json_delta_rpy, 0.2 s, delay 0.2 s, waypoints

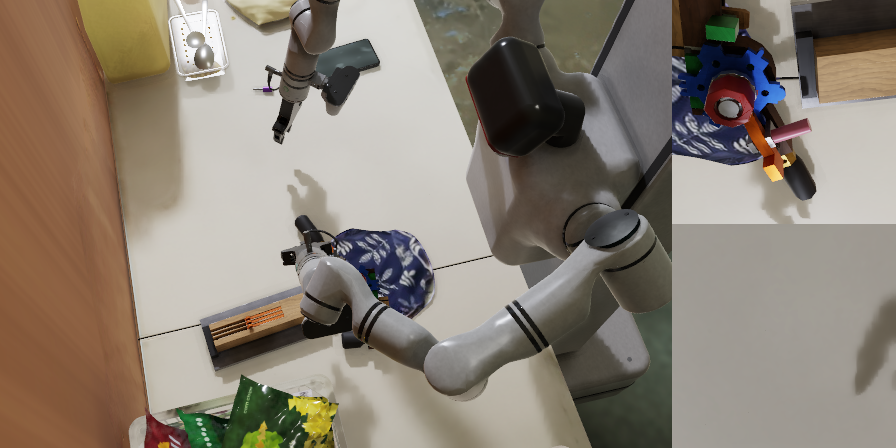R 360 -335 77, 20 -2 -98, 58 81 10, 30. L 370 -39 146, 1 -62 -79, 100 1 0, 0. Camera 436 542 1385, -9 -44 -89, -98 21 0

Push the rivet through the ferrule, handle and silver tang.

{"right": {"position": {"x": 2.2, "y": -50.6, "z": 6.2}, "rotation": {"roll": -2.8, "pitch": -3.0, "yaw": 7.0}, "grip": 0.45}, "left": {"position": {"x": -0.3, "y": -1.6, "z": 1.2}, "rotation": {"roll": 0.0, "pitch": 0.1, "yaw": -0.3}}}
